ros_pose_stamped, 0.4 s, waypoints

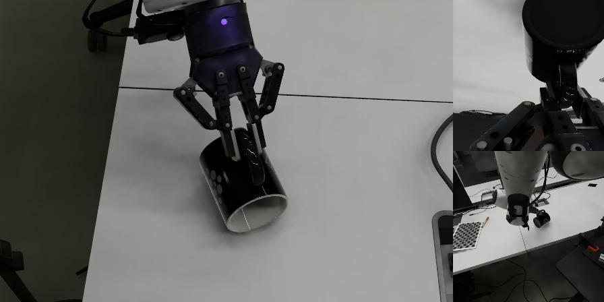R 512 94 110, 3 -76 -65, 100 7 -5, 22. Camera 368 -336 806, 15 52 -84, 96 -27 0
pose: {position: {x: 0.5124, y: 0.0939, z: 0.1100}, orientation: {x: 0.611, y: 0.672, z: -0.299, w: 0.292}}
gripper: {position: 0.0224}

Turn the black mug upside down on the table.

pose: {position: {x: 0.5133, y: 0.0976, z: 0.1185}, orientation: {x: 0.611, y: 0.686, z: -0.291, w: 0.269}}
gripper: {position: 0.0000}
